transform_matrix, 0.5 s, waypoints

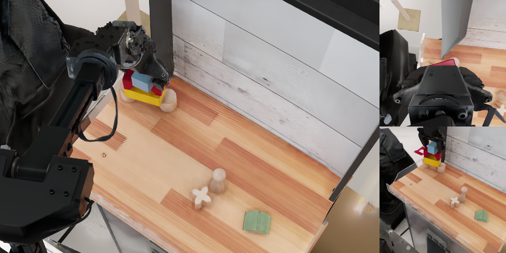R 352 131 110, 31 3 -95, 9 -100 0, 56. Camera 13 -169 869, 36 23 -90, 54 -84 0
matrix: 0.946 0.085 0.312 0.352 0.080 -0.996 0.029 0.131 0.313 -0.002 -0.950 0.110; gripper: 0.056

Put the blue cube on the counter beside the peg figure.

matrix: 0.949 0.081 0.306 0.353 0.077 -0.997 0.024 0.130 0.307 0.000 -0.952 0.105; gripper: 0.022
